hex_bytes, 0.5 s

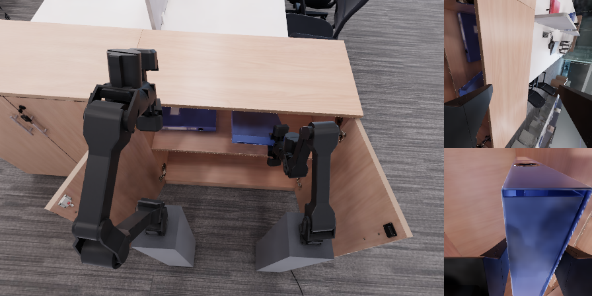R 232 945 574, -27 48 83, -5 86 -51, 33. L -158 493 454, 9 55 83, 1 -84 55, 78. Camera 1152, 2 88 48, 100 -2 0

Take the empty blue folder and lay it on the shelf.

88E82992985C8137C9FFF80680180080080080012F
